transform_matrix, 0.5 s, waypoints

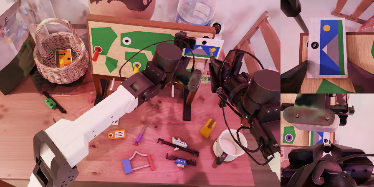R 385 -202 371, 92 29 -26, 26 1 96, 14. L 478 -165 319, 76 -60 -24, -27 5 -96, 67. Camera 0 4 849, 52 -3 -85, -1 -100 3
right matrix: -0.284 0.263 0.922 0.385 0.957 0.013 0.291 -0.202 0.064 0.965 -0.256 0.371; gripper: 0.014
left matrix: -0.593 -0.265 0.760 0.478 -0.796 0.050 -0.603 -0.165 0.122 -0.963 -0.241 0.319; gripper: 0.067

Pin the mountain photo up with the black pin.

right matrix: -0.287 0.258 0.922 0.386 0.956 0.016 0.293 -0.202 0.060 0.966 -0.252 0.372; gripper: 0.000
left matrix: -0.594 -0.257 0.763 0.479 -0.793 0.028 -0.608 -0.166 0.135 -0.966 -0.221 0.324; gripper: 0.027
